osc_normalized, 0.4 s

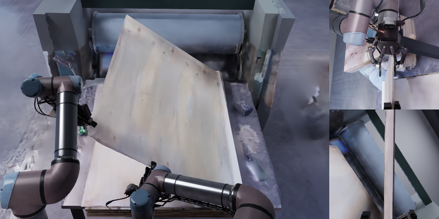R 330 68 379, 100 -8 -3, -2 -54 84, 44. L 422 316 547, -28 -80 -53, 2 55 -83, 4. Camera -556 20 1494, 75 -1 -66, 0 -100 1

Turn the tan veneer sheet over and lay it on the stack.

[-0.002, 0.002, 0.000, 0.000, 0.000, 0.000, 0.00, 0.002, 0.001, 0.000, 0.000, 0.000, 0.000, 1.00]
